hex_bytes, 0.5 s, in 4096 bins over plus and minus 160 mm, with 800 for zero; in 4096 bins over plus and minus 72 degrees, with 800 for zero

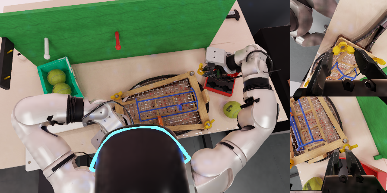R 218 594 287, -53 84 10, 17 0 98, 16. L -81 617 80, 0 100 1, -67 -1 74, 45. Camera 692, 0 95 31, 100 0 0

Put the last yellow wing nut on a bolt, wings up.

9347B98F57696D1794FFF800800800800800800FFF
